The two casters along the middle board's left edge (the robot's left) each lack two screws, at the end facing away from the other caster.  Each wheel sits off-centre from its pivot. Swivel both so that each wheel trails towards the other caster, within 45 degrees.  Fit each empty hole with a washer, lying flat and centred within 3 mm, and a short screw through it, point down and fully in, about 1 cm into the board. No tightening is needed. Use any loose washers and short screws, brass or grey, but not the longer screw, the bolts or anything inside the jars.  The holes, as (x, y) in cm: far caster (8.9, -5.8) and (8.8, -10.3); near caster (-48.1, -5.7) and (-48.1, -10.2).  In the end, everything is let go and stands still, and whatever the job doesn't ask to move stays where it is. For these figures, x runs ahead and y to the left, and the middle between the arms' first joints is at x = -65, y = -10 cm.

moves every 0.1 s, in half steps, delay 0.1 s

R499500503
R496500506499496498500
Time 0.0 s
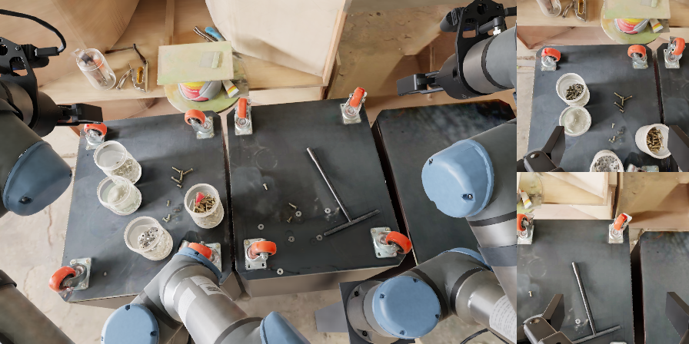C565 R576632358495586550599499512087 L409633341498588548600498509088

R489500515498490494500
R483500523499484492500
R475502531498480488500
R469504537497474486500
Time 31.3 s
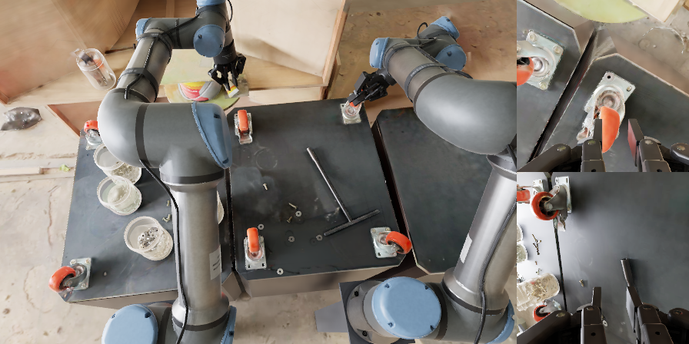C565 R569719416432570478571570507024 L472726438510599487581500559025

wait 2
L512504493500506500500
L547516476502518499500
L597534446504538500500
L645546413508558499500
L678558377510574498500
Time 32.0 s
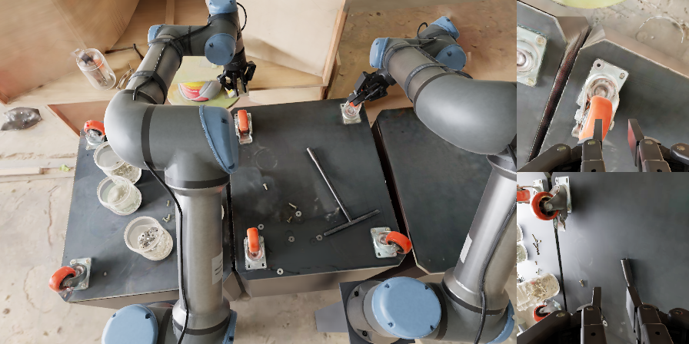C565 R569719416432570478571570507024 L483731432508599488589499545025

L694566341509586496500
L697570303510596498500
L685570272510602498500
L665566247512604498500
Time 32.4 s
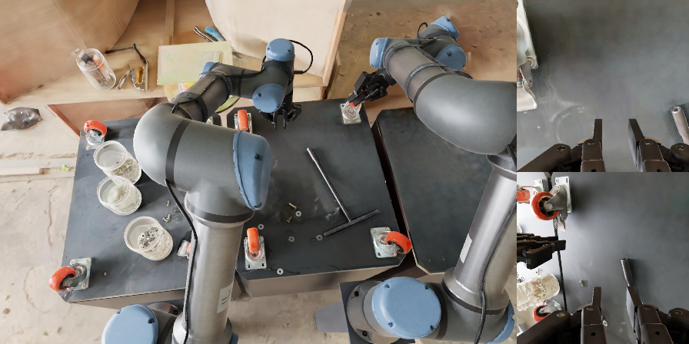C565 R569719416432570478571570507024 L522745396502600491598496482025

L635562235509604496500
L602554233509602496500
L566544246508594499500
L539534269508584499500
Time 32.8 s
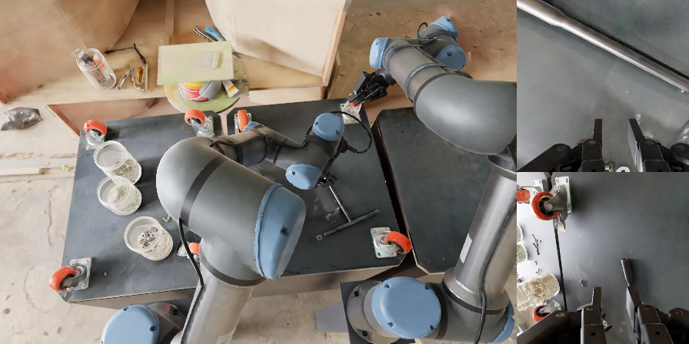C565 R569719416432570478571570507024 L541755354501600496573497432025

L517526308506570500500
L503518356504552499500
L498508411504532499500
L498502462502514499500
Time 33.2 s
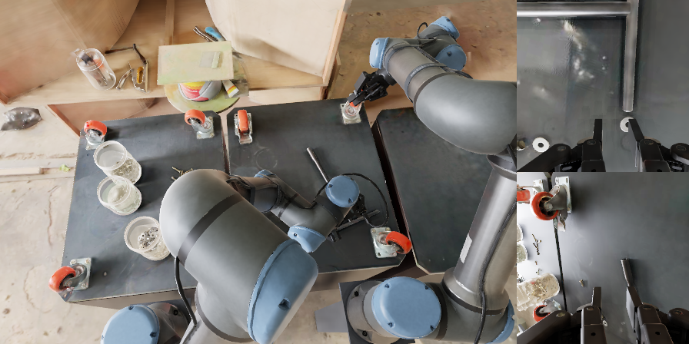C565 R569719416432570478571570507024 L545760319500600500537499407025

L500500489
hold
hold
hold
L499508498500500500522
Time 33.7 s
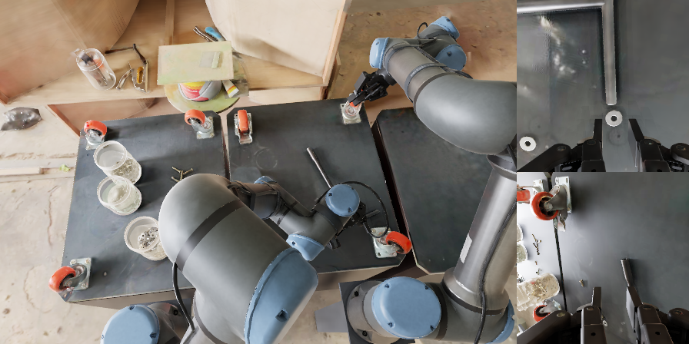C565 R569719416432570478571570507024 L545760318500600500535500406025

L499516498500500500522
L499522498500500500521
L499524498500500500508
L499524498
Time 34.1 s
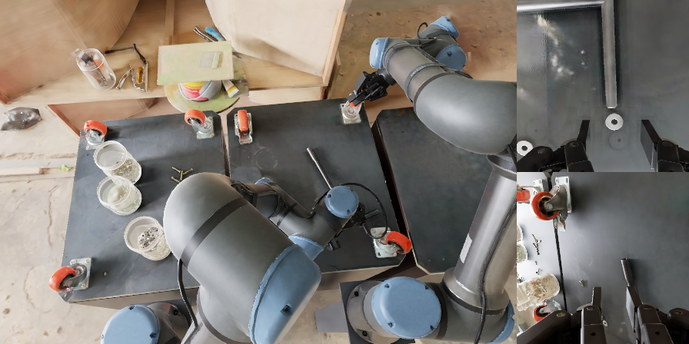C565 R569719416432570478571570507024 L545762318501600500535500406047

L499524498
L499520498
L499516498
L499510498
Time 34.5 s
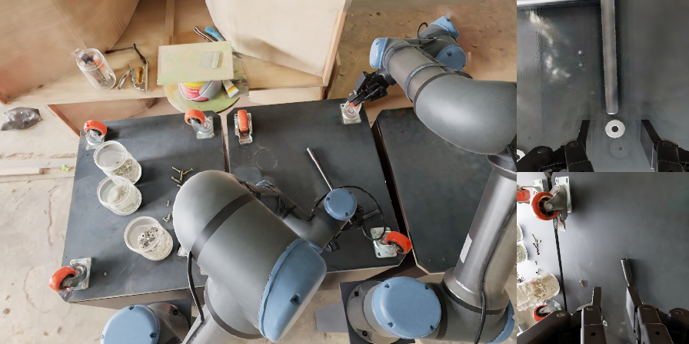C565 R569719416432570478571570507024 L545766318501600500535500406047

L499508498
L499504498
hold
hold
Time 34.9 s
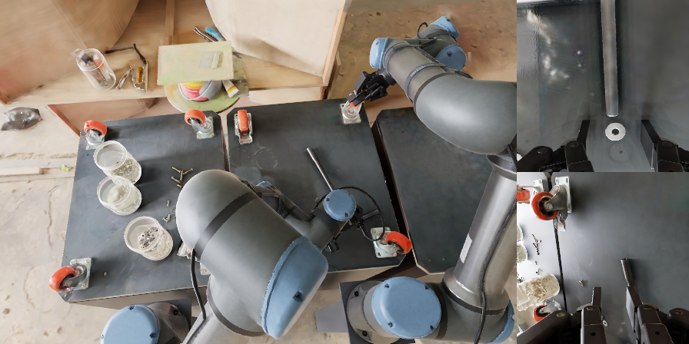C565 R569719416432570478571570507024 L545767317501600500535500406047

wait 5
L500500500500500500460
L500500500500500500460
L500500500500500500460
L500500500500500500471
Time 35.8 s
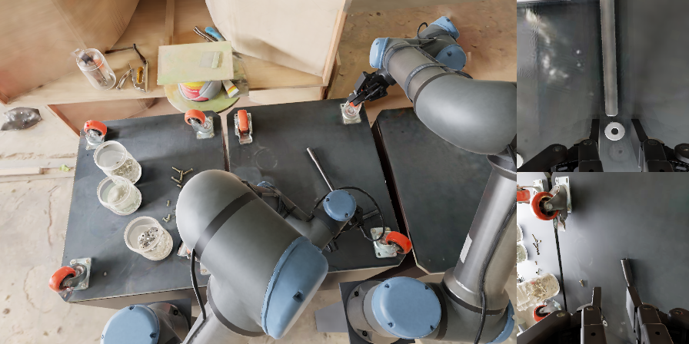C565 R569719416432570478571570507024 L545767317501600500535500406018

L500500500500500500482
L500500500500500500482
L500500500500500500482
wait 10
L500496500
L500490500
L500480500
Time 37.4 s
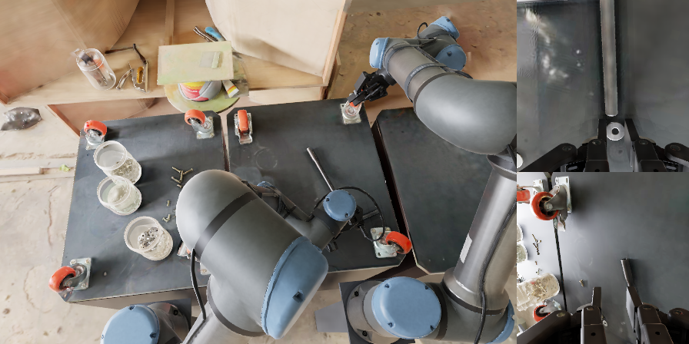C565 R569719416432570478571570507024 L544767317500600500535500406018

L501470502
L501466502
L501466502
L501466502
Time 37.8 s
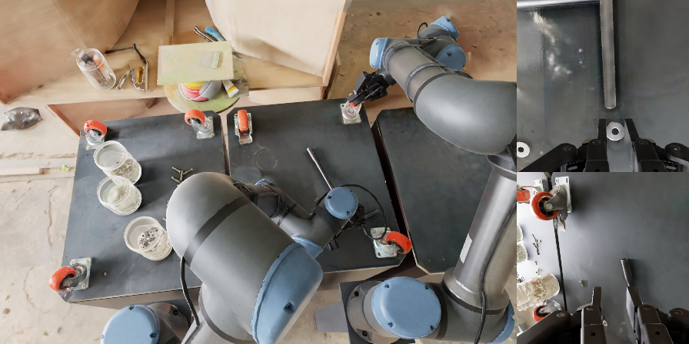C565 R569719416432570478571570507024 L544761317500600500535500406018

L501464502
L501476502
L501488504
L501498504
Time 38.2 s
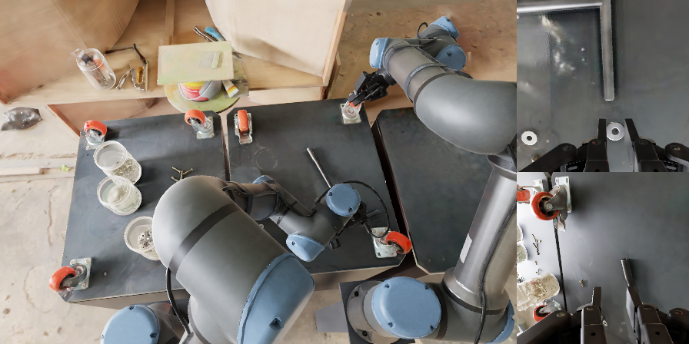C565 R569719416432570478571570507024 L544757317500600500535500406018

L501498504
L501498502
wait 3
L502498510500498500490
L504498539498494501490
L505500581499488503490
L502504623497480503490
L494504658498474505490
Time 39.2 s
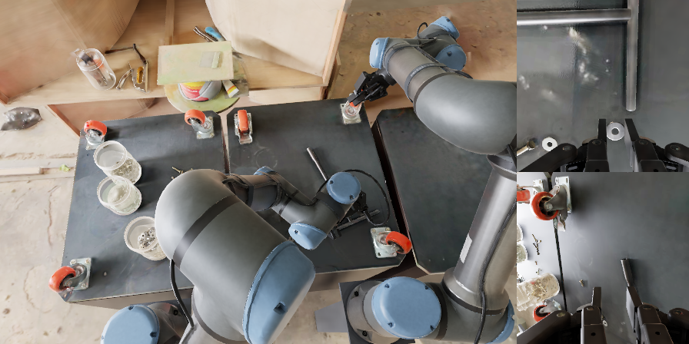C565 R569719416432570478571570507024 L545757330499600500541500409018

L482502691496468506490
L463502713496466506490
L441502728494462507490
L416502731494462507490
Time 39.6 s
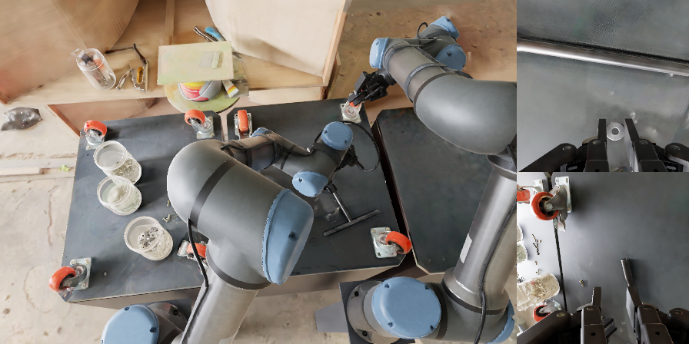C565 R569719416432570478571570507024 L541757362497600497557499418018

L396500728494460507490
L375500716494460507490
L360498701494462507490
L351498676493464505490
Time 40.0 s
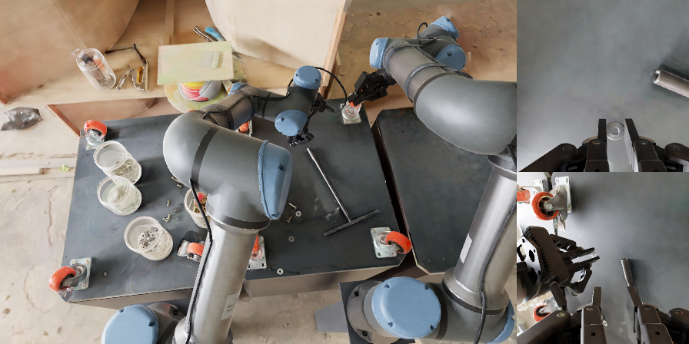C565 R569719416432570478571570507024 L518756409494599492578500437018

L352498650493468505490
L361500623495470504490
L378500595495476504490
L405502566496482501490
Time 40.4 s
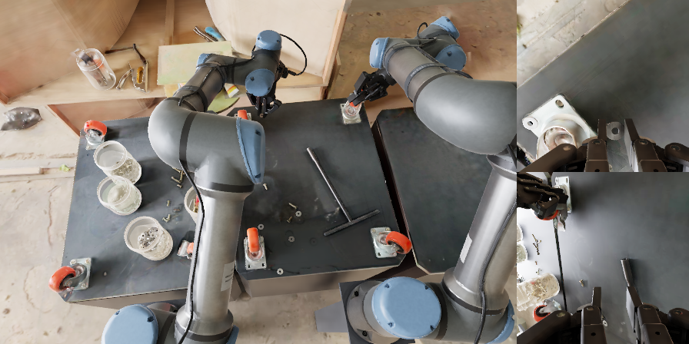C565 R569719416432570478571570507024 L492755433493599487588500453018

L441502537496488501490
L475504514
L494502502
L500504500
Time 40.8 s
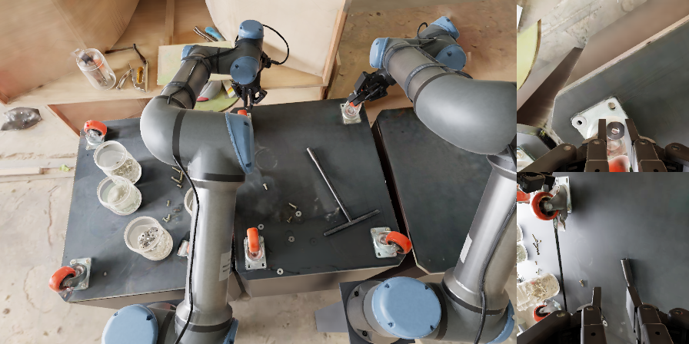C565 R569719416432570478571570507024 L485755438494599486591500458018

L500504500
hold
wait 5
L498512501
L498522501
